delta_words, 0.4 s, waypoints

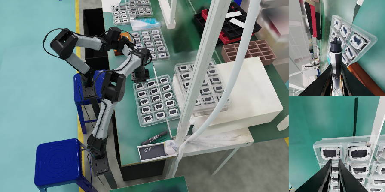R -16 1155 844, 9 100 2, 99 -9 9, 16. L -69 1086 1083, 73 53 43, -40 84 -36, 19. Camera 1204, 0 84 55, 100 0 0

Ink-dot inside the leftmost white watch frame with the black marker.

R right 1 down 1 away 5 ccw 1 tipright 1 close 1 L left 4 down 17 near 4 tipnear 3 ccw 1 tipleft 1 close 19
